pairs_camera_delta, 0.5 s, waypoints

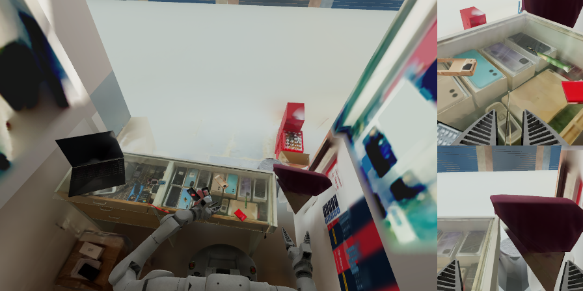R 411 462 1095, 17 -43 89, 98 15 -11, 119. L -6 387 1318, 59 1 81, 66 57 -49, 30. Camera 1283, 2 -67 -74

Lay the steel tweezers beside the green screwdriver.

L: position x=+16 y=-4 z=+20 rotation rx=-0.4 ry=+0.7 rz=+0.9 grip=+2
